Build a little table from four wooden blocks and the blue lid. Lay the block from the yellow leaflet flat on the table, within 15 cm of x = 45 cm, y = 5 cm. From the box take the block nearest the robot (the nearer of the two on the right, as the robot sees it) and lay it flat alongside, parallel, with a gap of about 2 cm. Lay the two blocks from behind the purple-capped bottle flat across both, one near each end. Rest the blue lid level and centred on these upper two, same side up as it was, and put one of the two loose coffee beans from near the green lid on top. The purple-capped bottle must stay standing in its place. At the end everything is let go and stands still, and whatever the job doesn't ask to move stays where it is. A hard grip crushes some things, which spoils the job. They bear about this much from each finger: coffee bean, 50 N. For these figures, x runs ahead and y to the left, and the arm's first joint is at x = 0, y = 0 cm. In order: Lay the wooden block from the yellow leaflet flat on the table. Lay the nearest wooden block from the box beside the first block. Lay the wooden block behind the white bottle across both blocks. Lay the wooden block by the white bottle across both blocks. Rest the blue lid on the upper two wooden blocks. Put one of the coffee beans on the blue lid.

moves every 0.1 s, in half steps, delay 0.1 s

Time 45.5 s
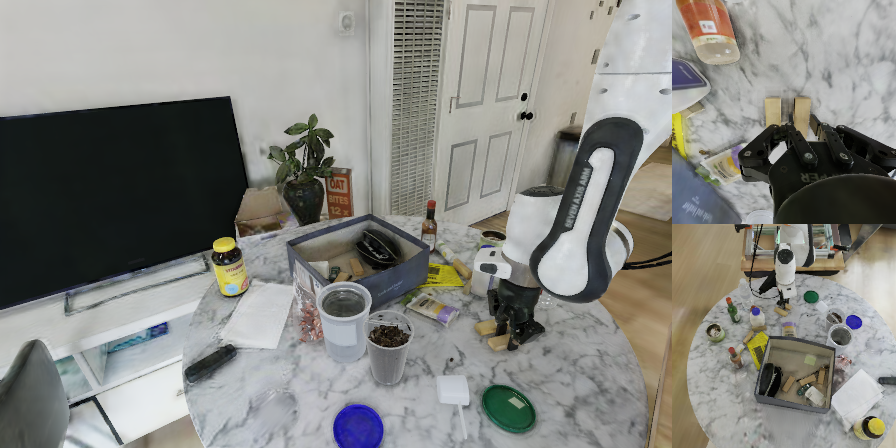C527 R587645383500600500524500403035e612478350

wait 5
R500482500
R500462502500498500500
R501430506500486500500
R501402510498474500500
R505382526498462500509
R509370541498452500509
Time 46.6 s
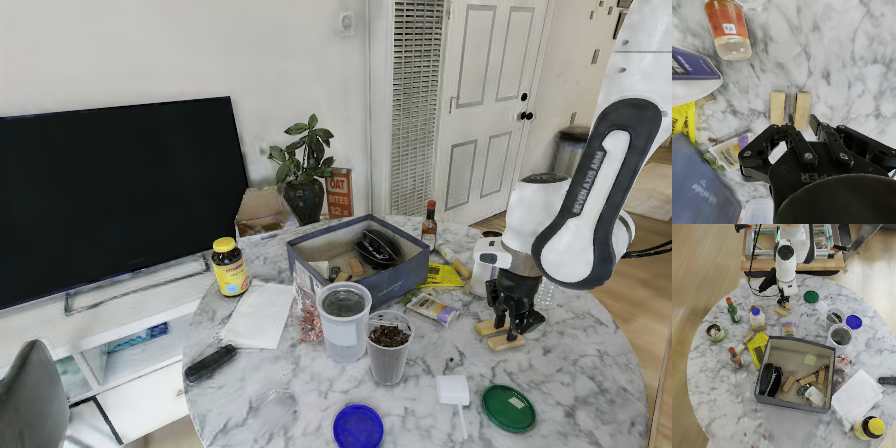C527 R585639384499600501528501404035e615474347

R515376559500448498507
R514386571500444498500
R509404579498444498500
R502418586498442498500
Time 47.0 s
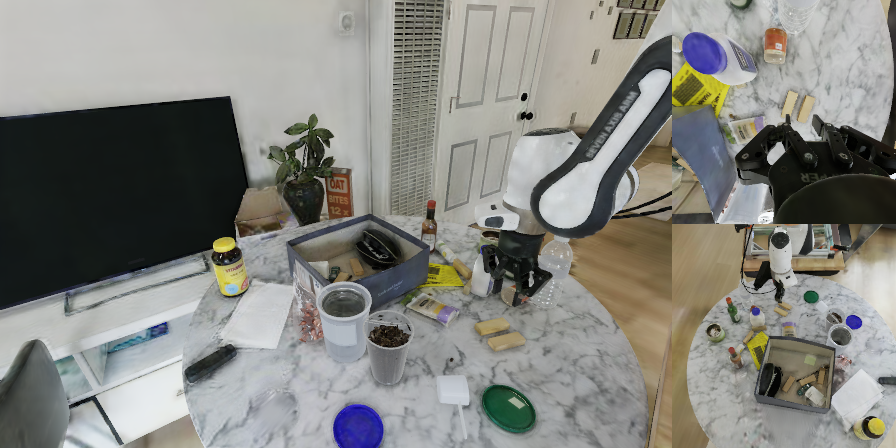C527 R586620393500600501552501415044e627464336

R498436591496444500500
R494448591496446500500
R492466569494460501500
R490472570494460501500
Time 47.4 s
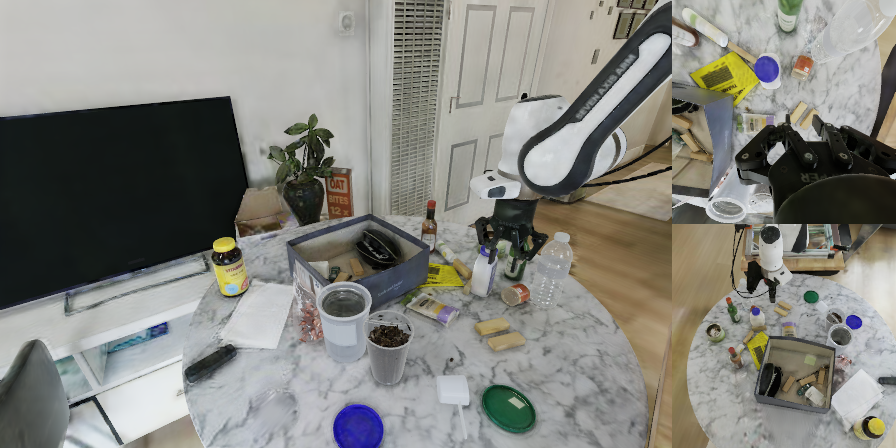C527 R588609405501600503572501431044e631462333

R488476576492456501500
R487484564492464503500
R486488576492462503500
R485492584492458503500
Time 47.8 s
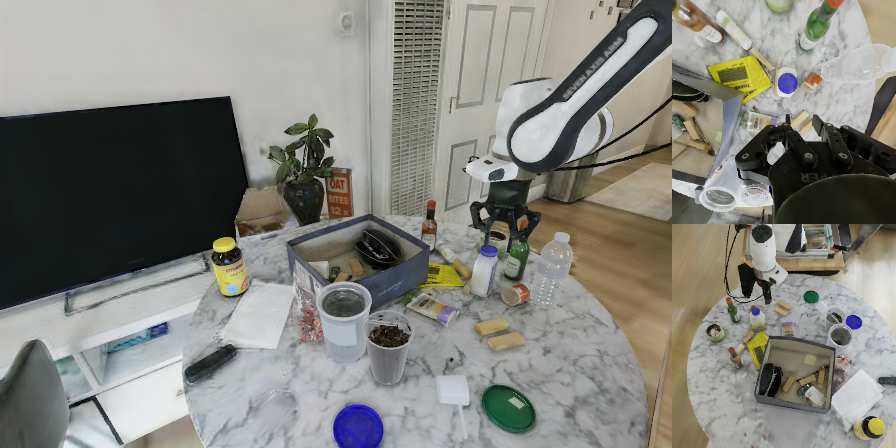C527 R588603413501600503583501444044e631462333

R486500570492464503500
R485504580492462503500
R486508588492456503500
R487510578492462503500
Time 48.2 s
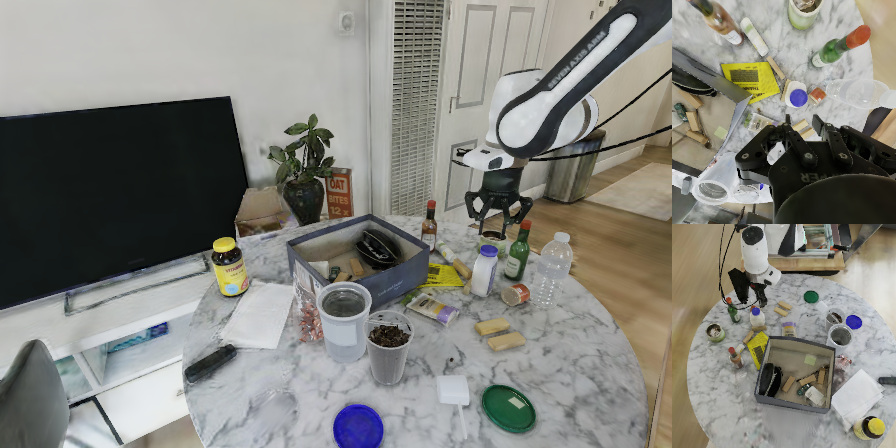C527 R588599424501600503592500461044e631464338

R488520586492462501500
R486530592492458501500
R487532582494462501500
R487552582494462503500
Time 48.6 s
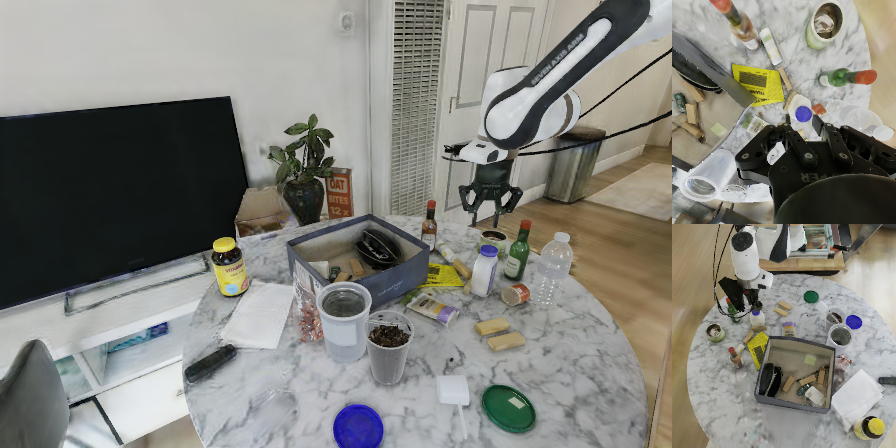C527 R587599435501600502598500478044e630468345

R489568582492458503500
R488570570492462503500
R489586564492462503500
R488592554494464503500
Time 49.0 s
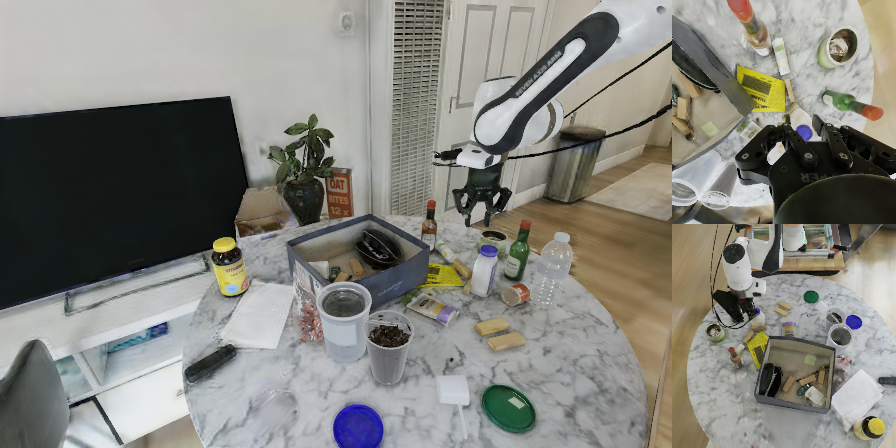C527 R587605444501600502600499496044e629473353

R487590546494466503500e520570586
R486584538496470504500e527566579
R486576534497476506500
R487566530497480508500
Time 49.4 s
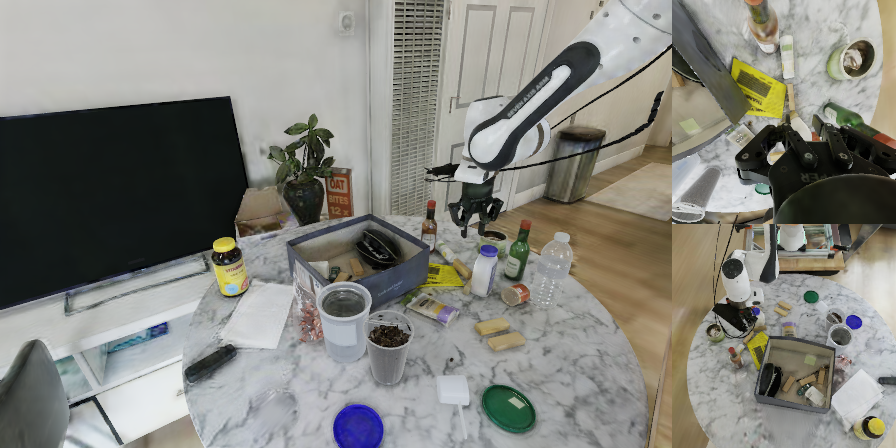C527 R587615448504600500599496511044e630480362

R487556526497482508500
R484546522499486508500e531544545
R484540520499488508500e537540542
R486538518499492508500
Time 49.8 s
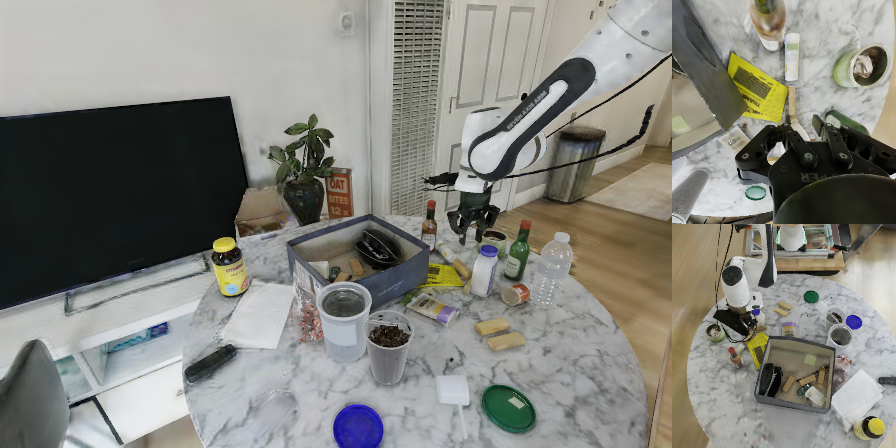C527 R587620449504600500598496519044e632484366

R488538517499494508500
R488540515499496508500
R483540514499494508500e535542538
R483534514499496508500e534538534
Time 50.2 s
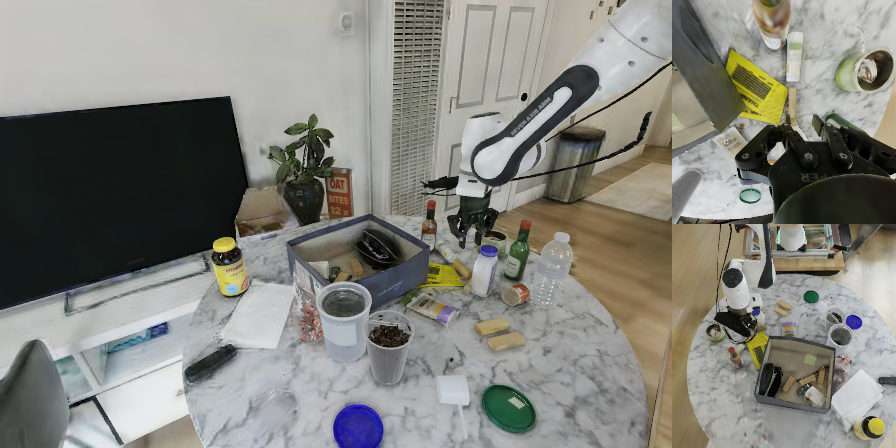C527 R588623449504600500597496523044e635486369

R486528516497500508500
R490522515497502508500
R490518515497502508500
R487516512497502506500
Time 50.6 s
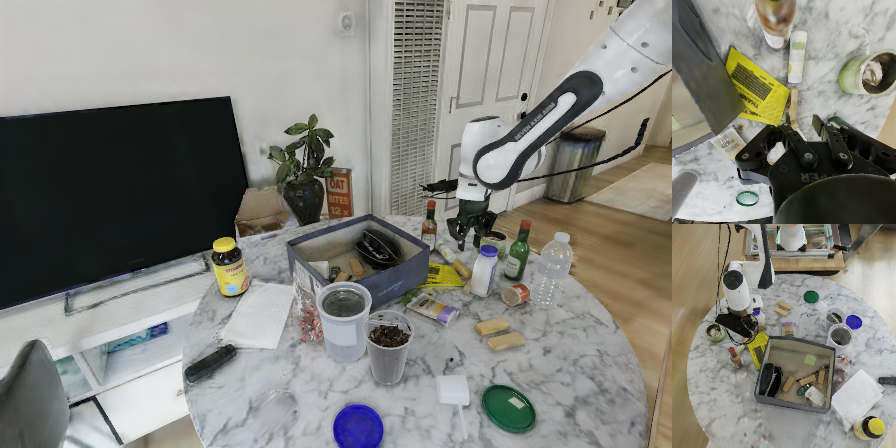C527 R587625450503600501597497524044e637488371

R487516512497502506500
R491514509497502506500
R497512506
R500508504
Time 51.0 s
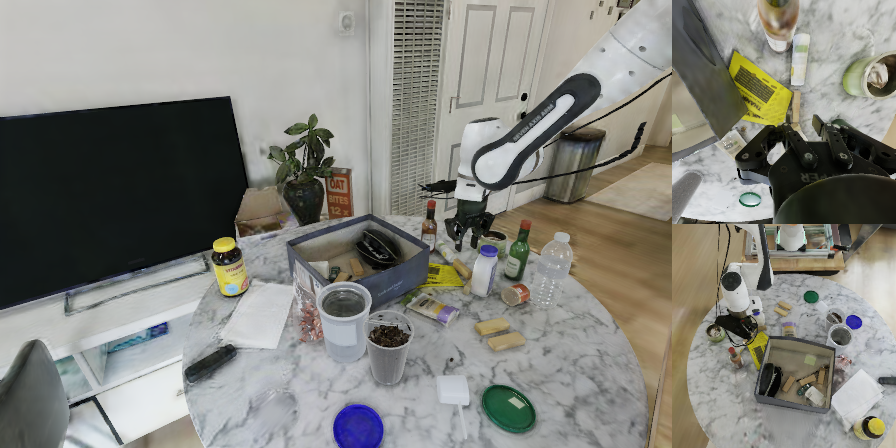C527 R586626451500600500597500523044e638490372

hold
hold
R500496496
R500494496
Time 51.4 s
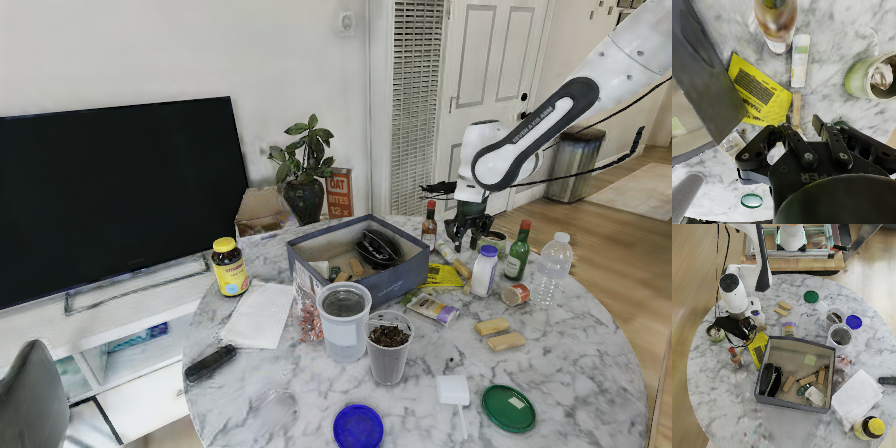C527 R586627452499600499597501523044e639491373

R502496498
R504496498
R504496498
R504496498
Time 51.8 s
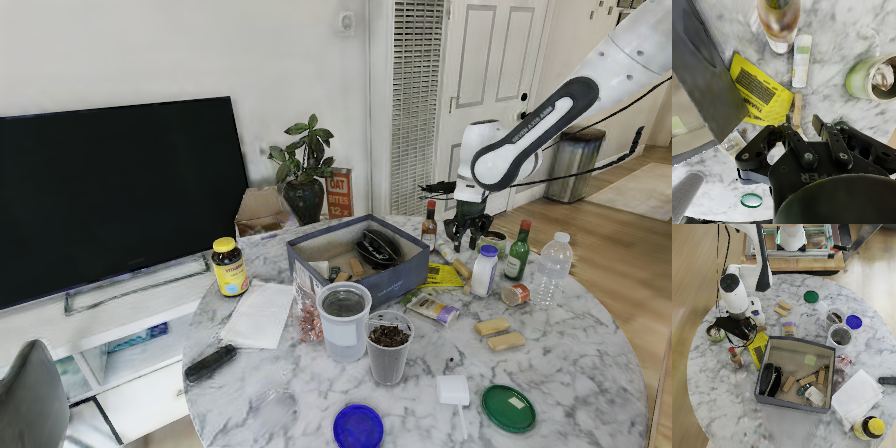C527 R585627452499600499597501523044e639491373

R504496498
R504496498
R504496498
R504496498
R504496498
R504498498
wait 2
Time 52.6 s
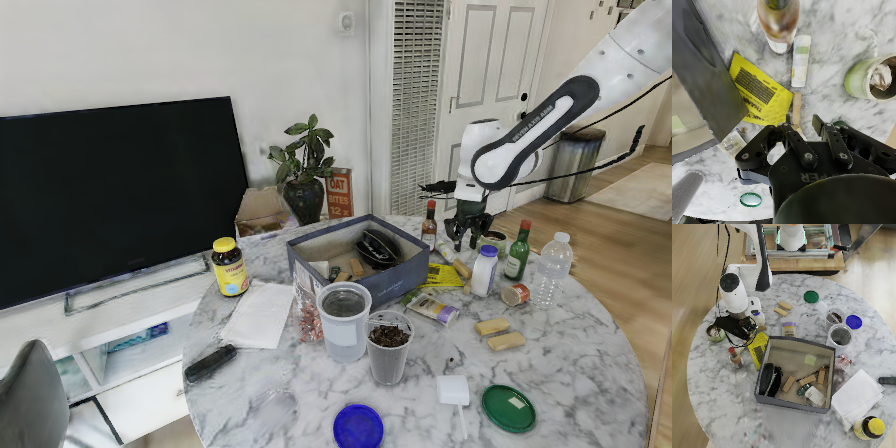C527 R586627452499600499597501524044e639491373

hold
hold
hold
hold
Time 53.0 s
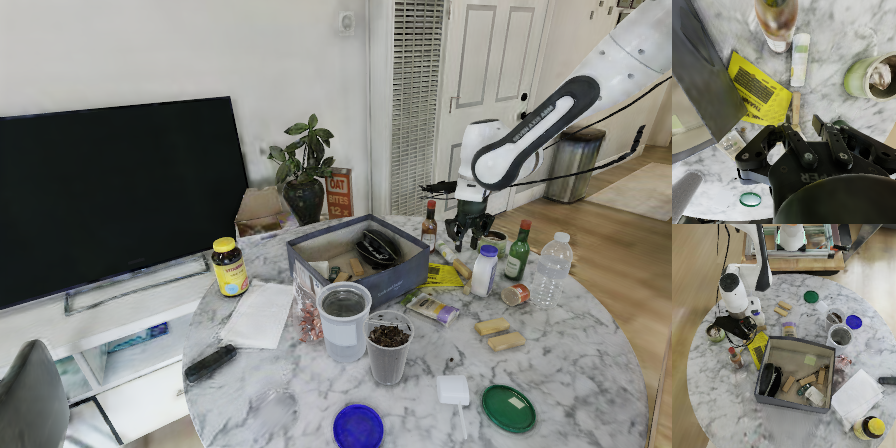C527 R586627451500600499597500524044e639491373

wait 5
R498514502
R500528500
R500550500
R496564502
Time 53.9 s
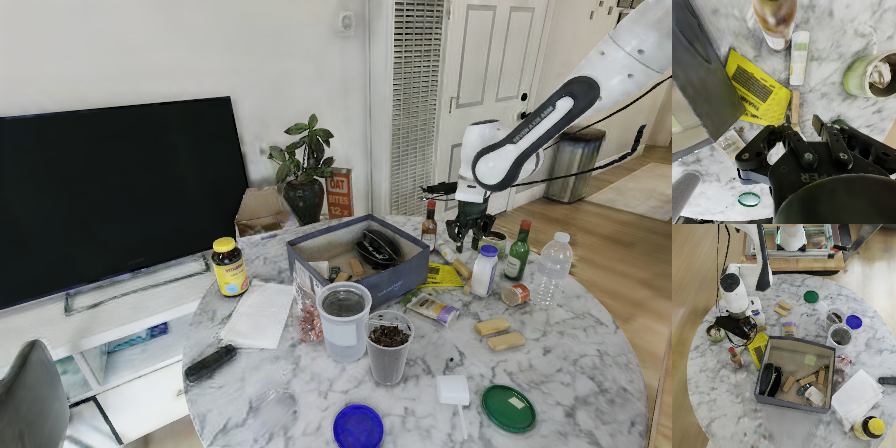C527 R587628451501600499597499524044e639491373

R493564505e516550534
R491564509e520554536
R489558513
R486550518502504504500
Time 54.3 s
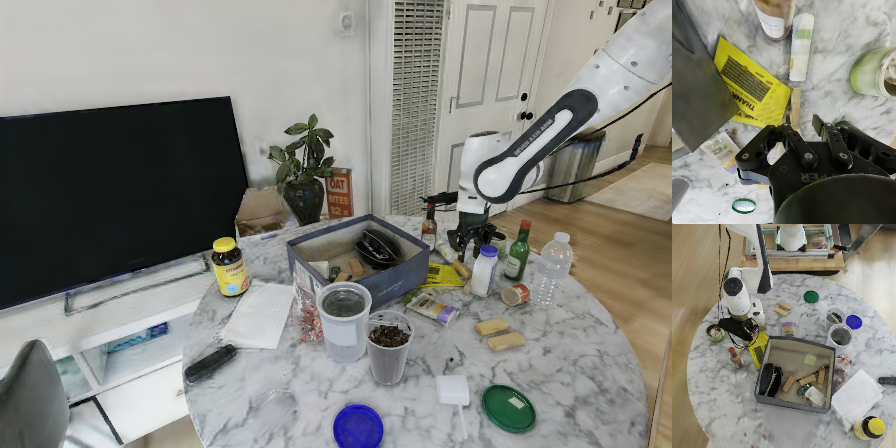C527 R588635449502600498597498525044e638494375

R484544520503504506500
R484536520503504506500e523544528
R486534520503504506500e525544525
R486534520503506506500
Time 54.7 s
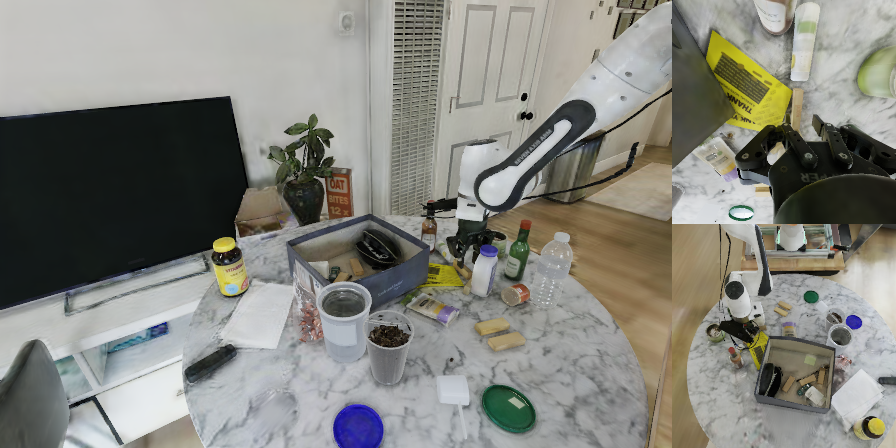C527 R588639449503600498597498526044e639497377

R488534519503506506500
R486534520503506506500
R484530518503506506500
R486524518503504506500e520536520
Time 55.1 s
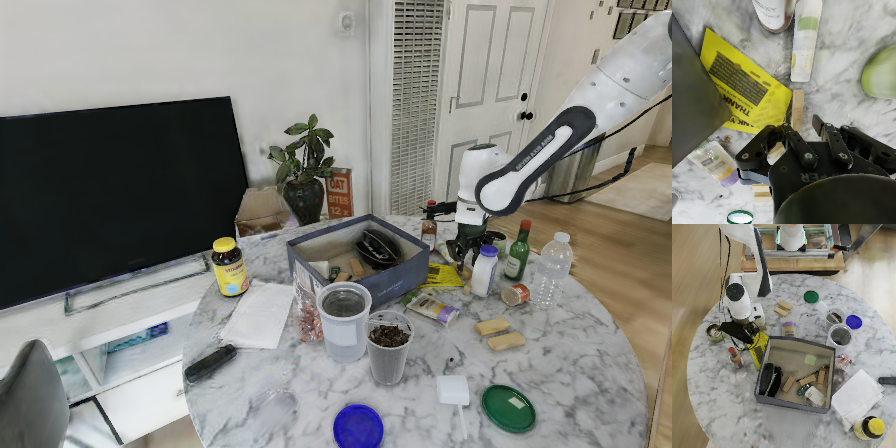C527 R588642449503600499597498525044e640499378

R486520518503504506500e520532518
R486516518503504506500
R486514518501506506500
R486514518501506506500
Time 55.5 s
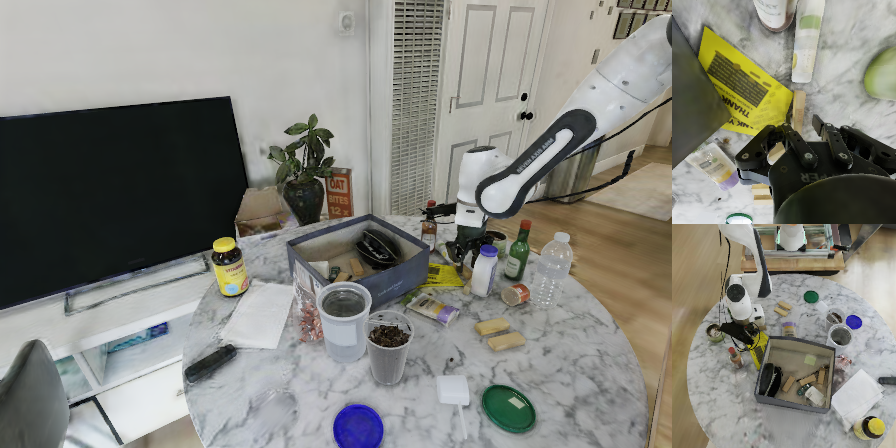C527 R588643449503600499597498526044e640500379

R490514515500504504500
R495512509
R496508504
hold
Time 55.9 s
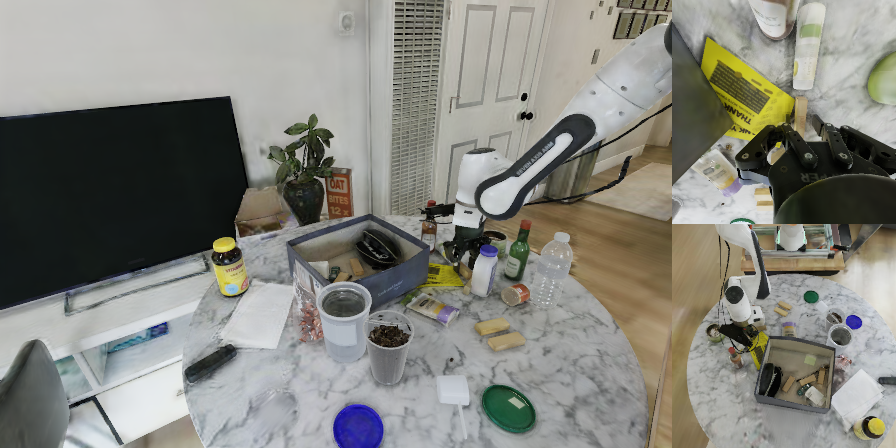C527 R587644451500600500597500524044e642503380

R500496498
R502494498
R504494496
R506496495
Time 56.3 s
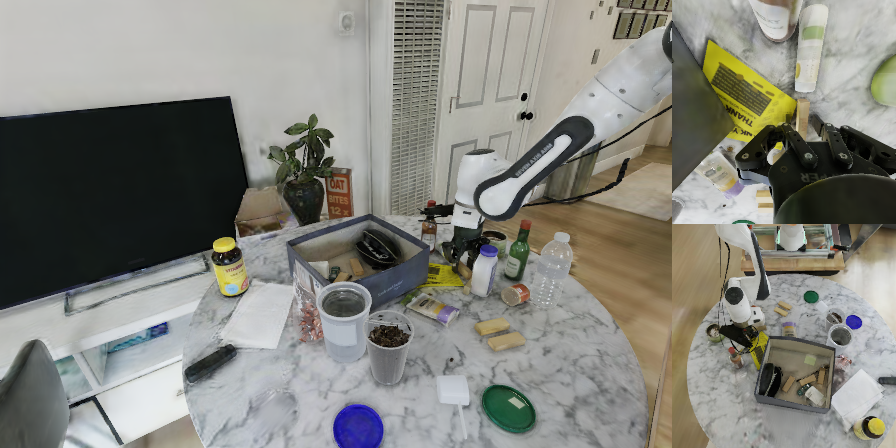C527 R586645452500600500597501523044e642505381

R506496495
R506496495
R506496495
R504494498
R504494498
R504494498
R502496498
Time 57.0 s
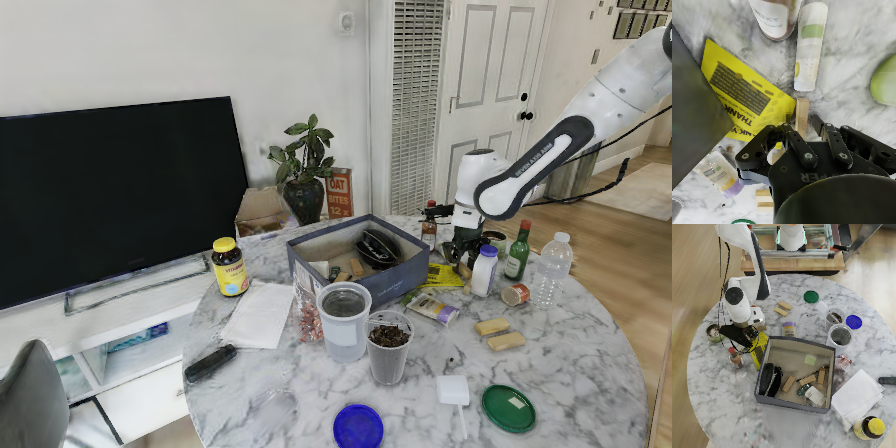C527 R586645451500600499597500523044e642505381

R502498496
R502498496
hold
hold
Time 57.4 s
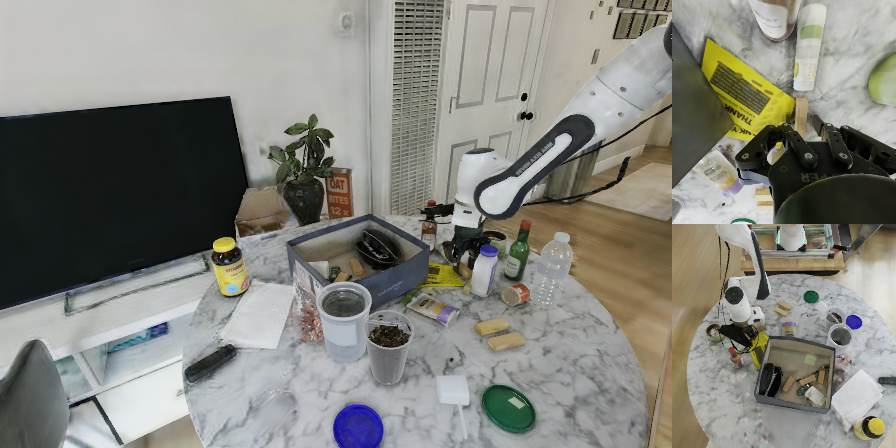C527 R586644451500600499597500524044e642504381

hold
hold
hold
hold
R500502502500500502460
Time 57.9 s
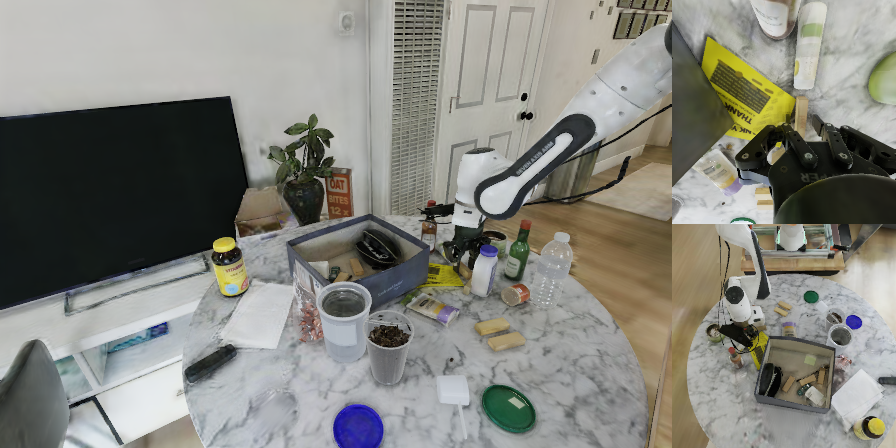C527 R586644451501600499597500524044e642504381

R500502502500500502460
R498502502500500502460
R498502500500500502469
R496500500500500502478
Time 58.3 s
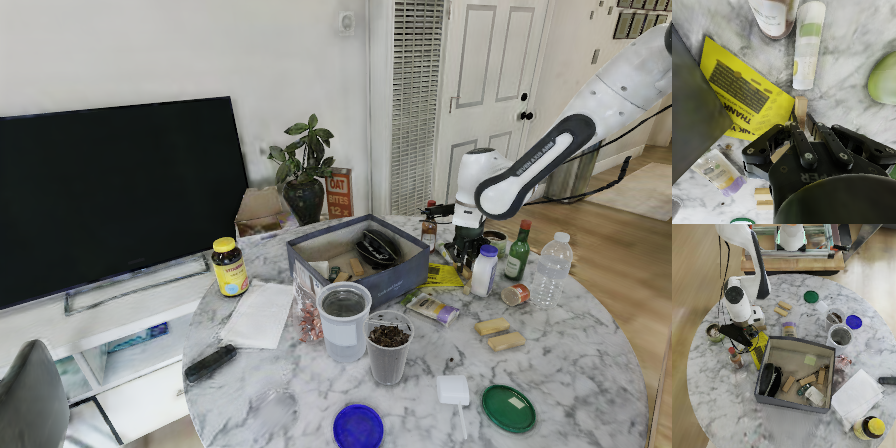C527 R587644451501600499597499524019e642504381

R496500500500500502486
R496500500500500502486
R496500500500500502486
hold
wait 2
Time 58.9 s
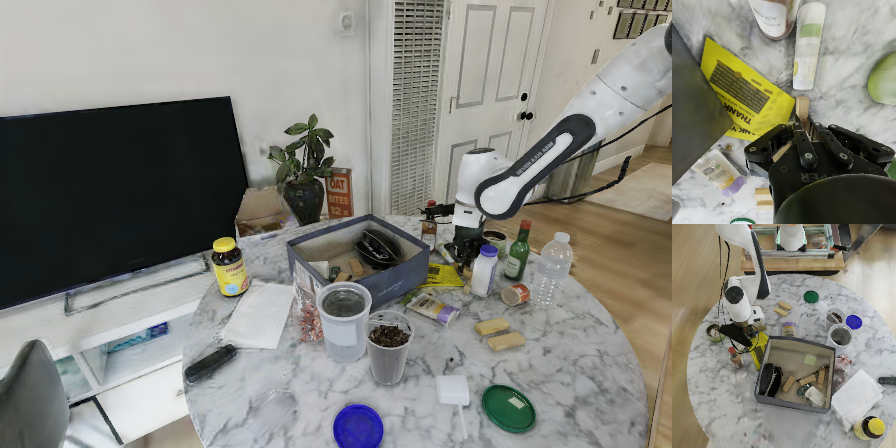C527 R587644451501600499597500524015e642504381

hold
R500480500
R500460500500504500490
R500428498500520500490
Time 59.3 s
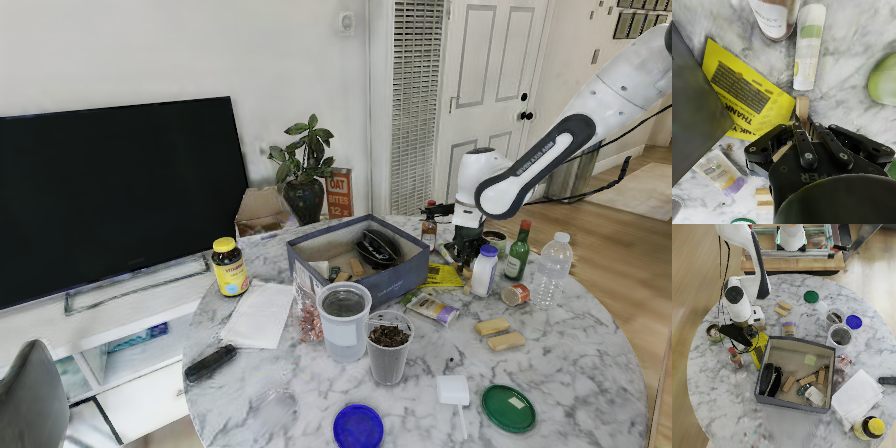C527 R586644451500600500597500523015e642503380

R499404494498534500490
R503392488498546498490
R506390481496552496490
R507396475496556496490
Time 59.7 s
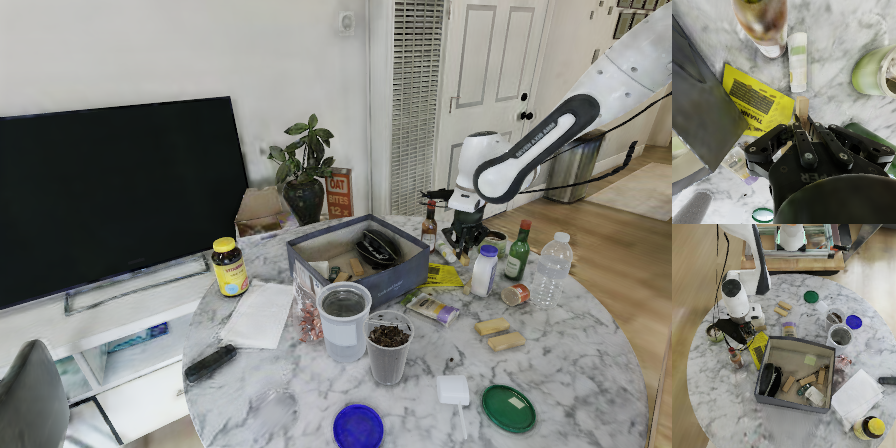C527 R584632453498600501600502508015e642496376

R505404471496558496490
R502412466496558496490
R500416464496558496490
R495422458496558496490
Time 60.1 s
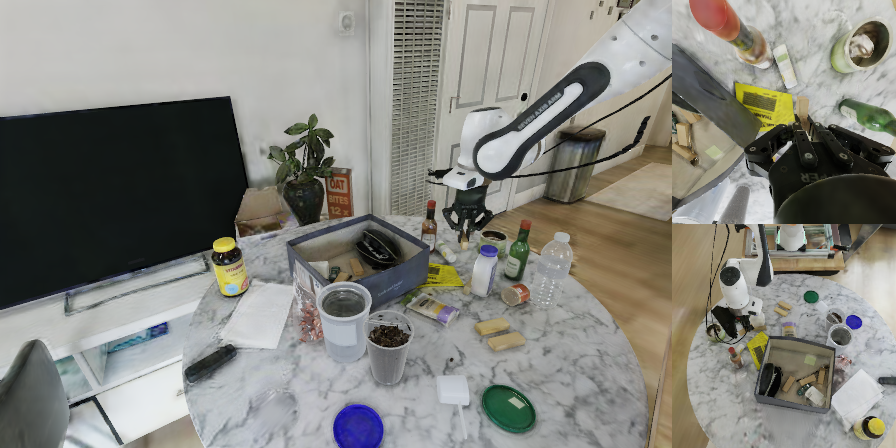C527 R583618451498600501598502479015e641487370

R491424455496558496490
R482434448495558494490
R475440442495556494490
R468456435495556494490
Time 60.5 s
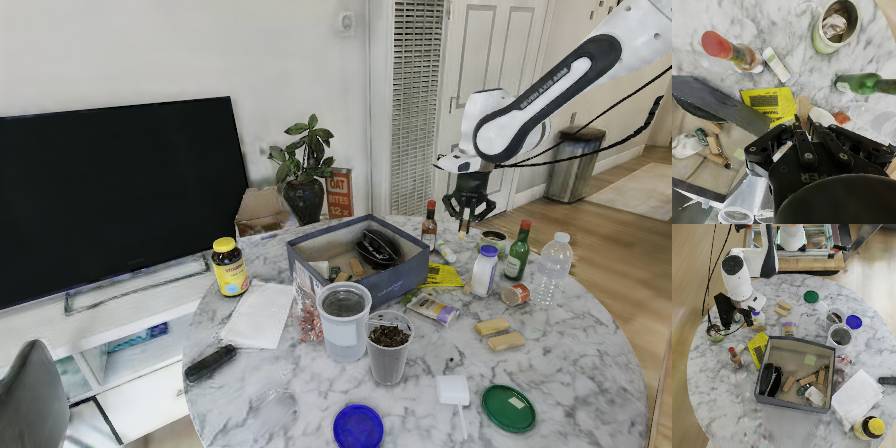C527 R581609446498600501588503452015e639480363

R464468432496556496490
R464484428496558496490
R464496430498558496490
R462508432498558496490
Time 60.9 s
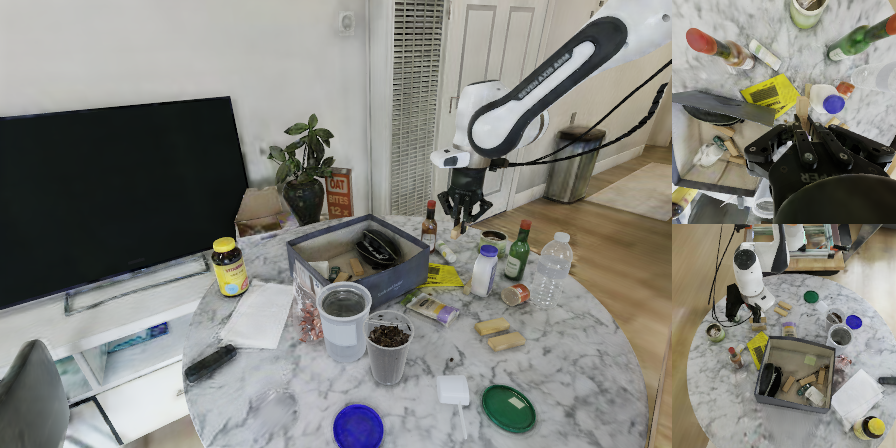C527 R574605437498600500571501429015e636475358

R460518434500558498490
R462526432502558498490
R466530427502558498490
R475534420502552498490
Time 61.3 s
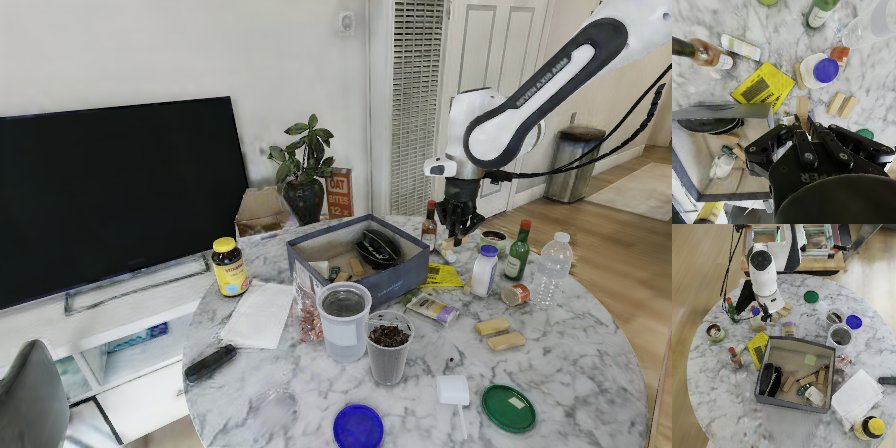C527 R568608426499600499548499412015e632474355

R483534417502546498490
R492526428502536500490
R500526428502522500490
R508526425502512500490
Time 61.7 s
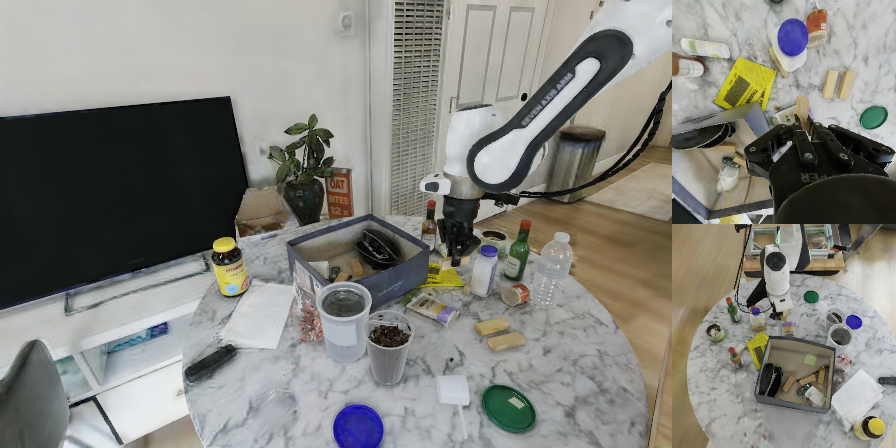C527 R565615414499600499527499404015e628473352

R511530418502506498490
R509522437
R513522436
R517522436
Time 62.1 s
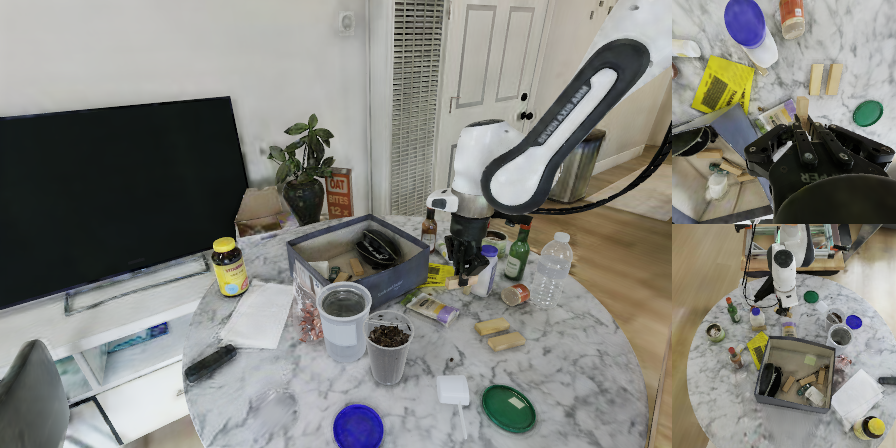C527 R566620403499600497523498403015e627472350

R522528427506498497490
R517520440506498497490
R521522437506498497490
R525522437
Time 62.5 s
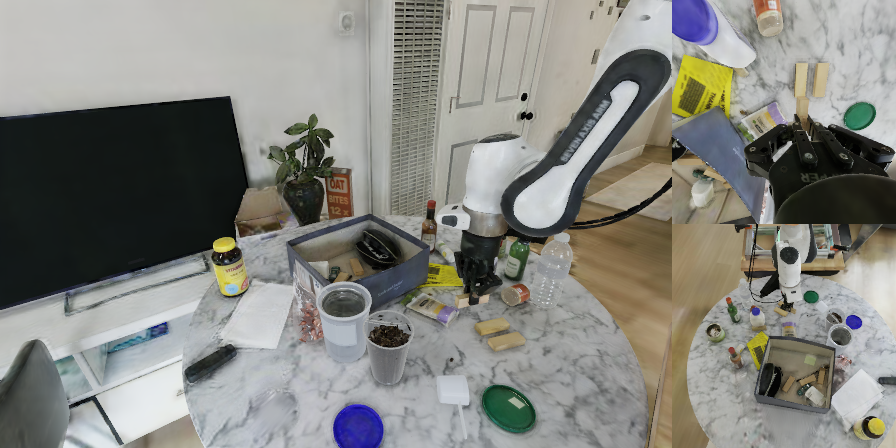C527 R569625393499600498523498403015e626471348

R530526428
R524518443
R525520441
R526520443
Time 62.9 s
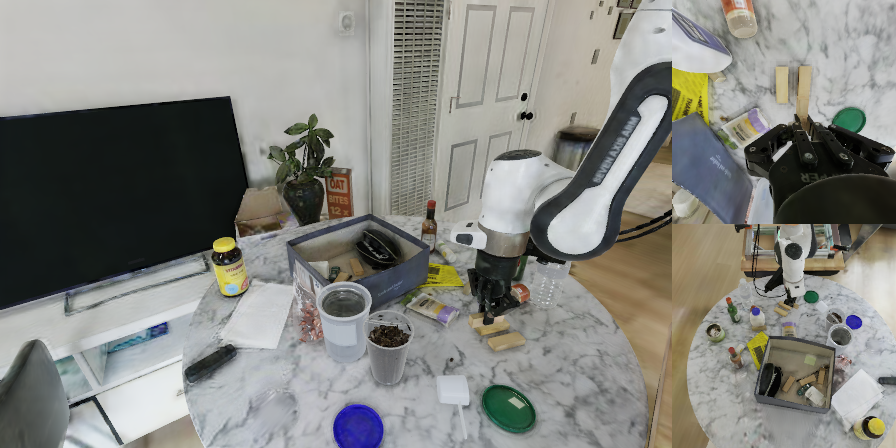C527 R574630383499600498522498403015e625470347

R527520441
R526520443
R521514451
R516510462
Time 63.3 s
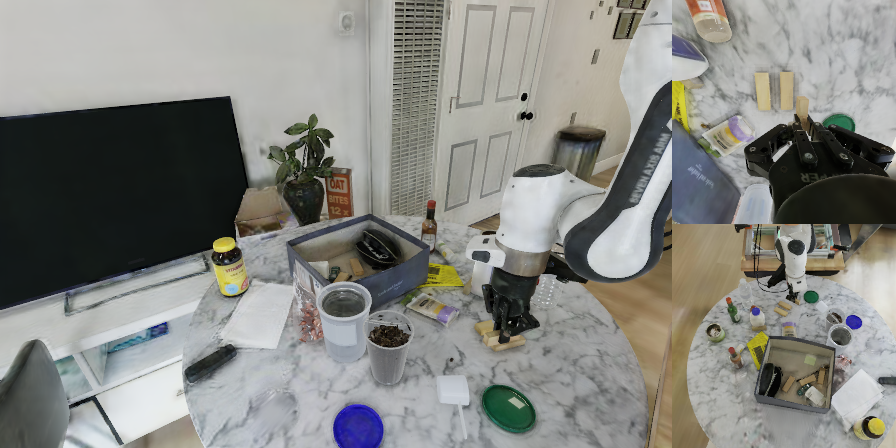C527 R579634374499600499522499402015e623470346

R511508471
R506504479
R504504483
R502502486
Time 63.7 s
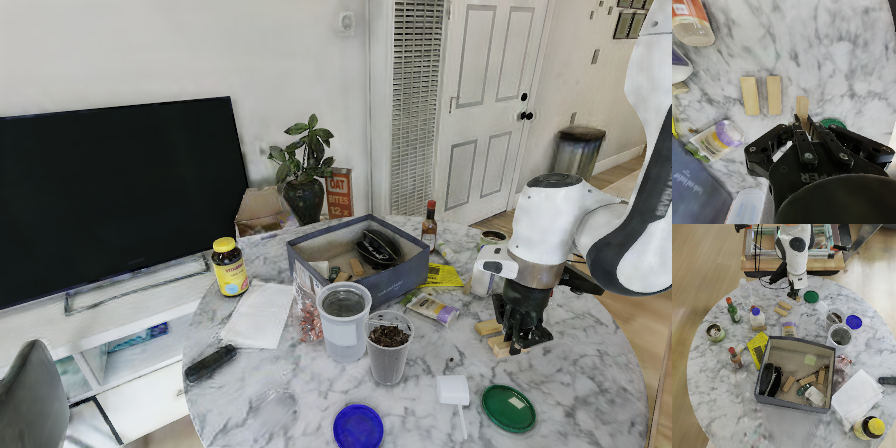C527 R581636369499600499522499402015e621471345

R502504486
R502504486
R502504484
R501504488
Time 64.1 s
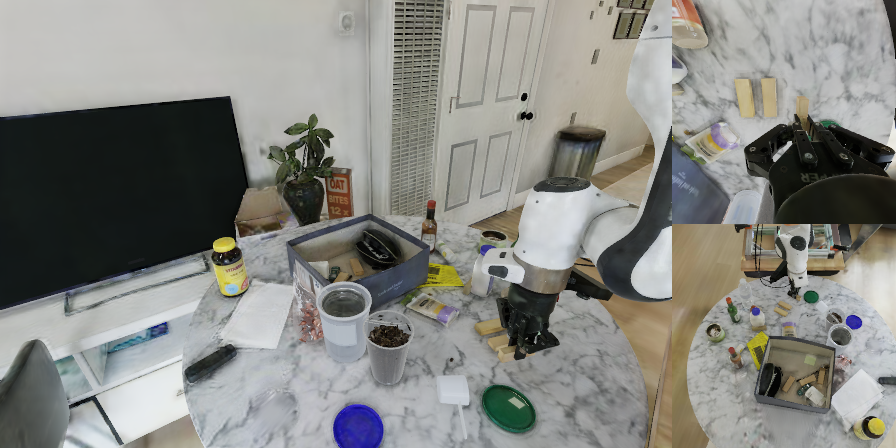C527 R583636367499600499522500402015e620471345

R497502492
R496502496
R494500499
R494500501
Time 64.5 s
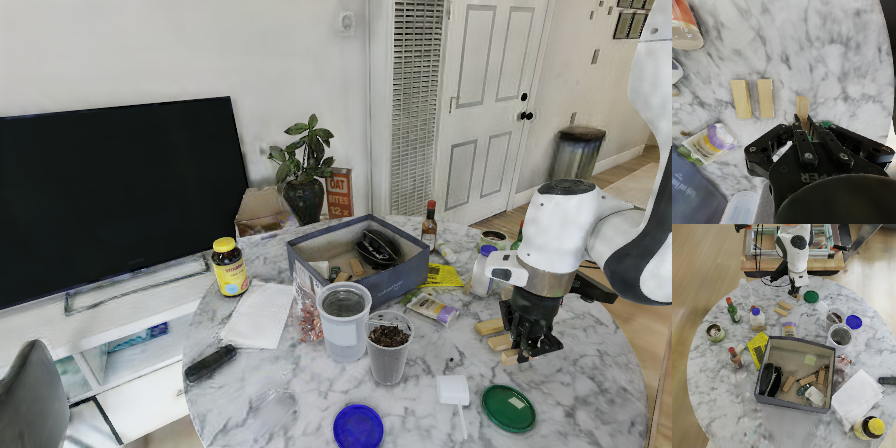C527 R583637366499600499522500402015e619471344

R494500499
R494500501
R494500503
R495500507
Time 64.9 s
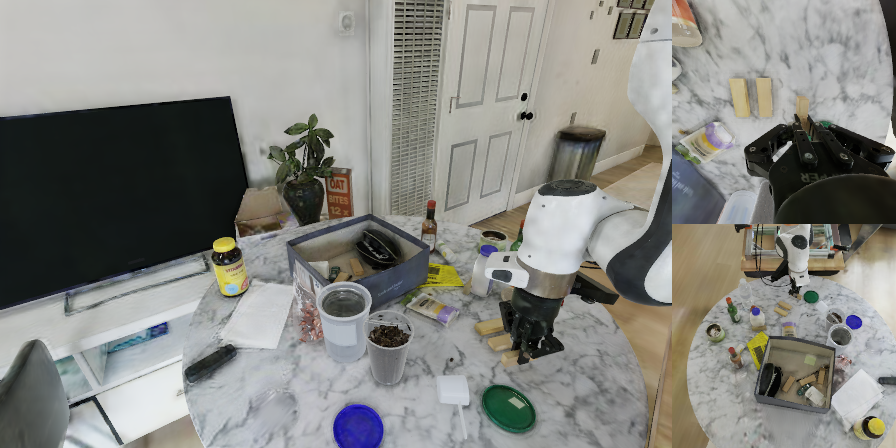C527 R583637365499600500523500403015e619471344

R497500506
R500502504
R502502502
R504504500
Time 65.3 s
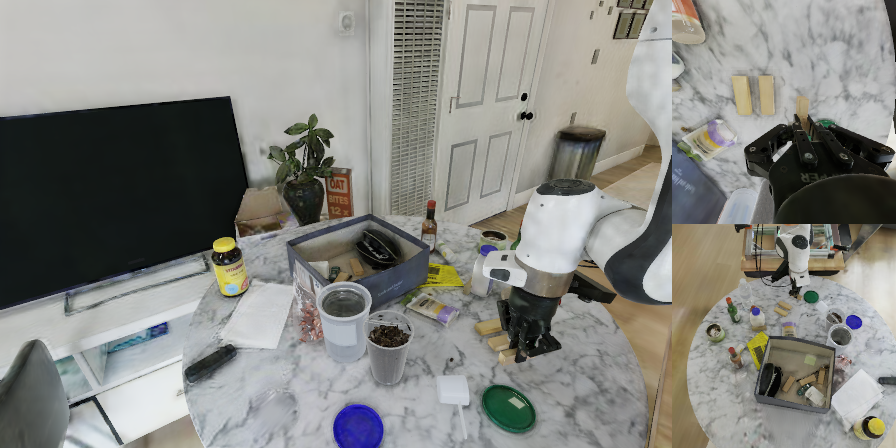C527 R582636366499600500523501403015e619471344

R504504500
R504504500
hold
hold
hold
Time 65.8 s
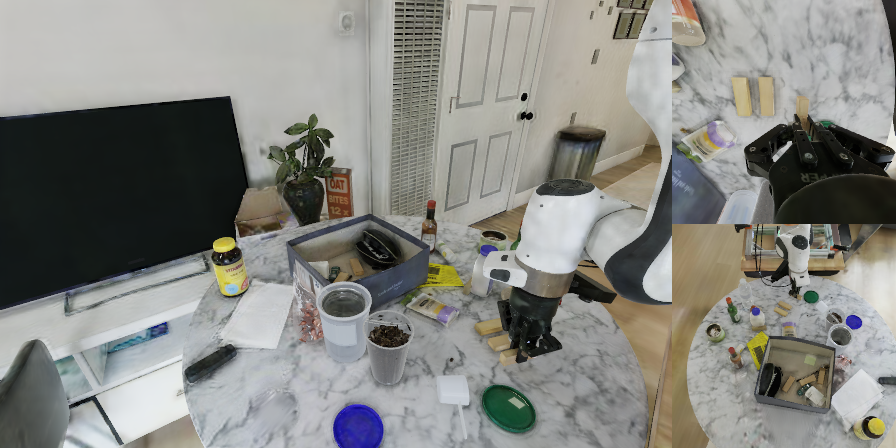C527 R583637366500600500523500403015e619471344

hold
R498512500
R498522500
R498528498
R494526499
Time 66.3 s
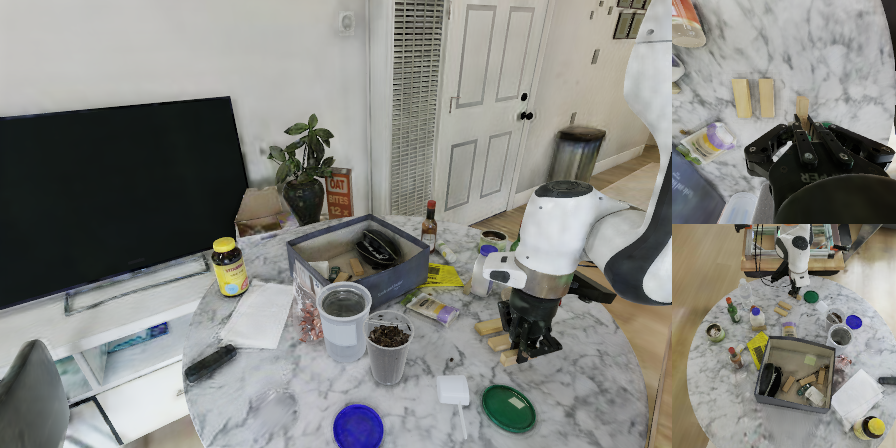C527 R583638366501600501524500403015e617471344

R492526497
R490524499
R492524499499500506490
R492522497499500506490
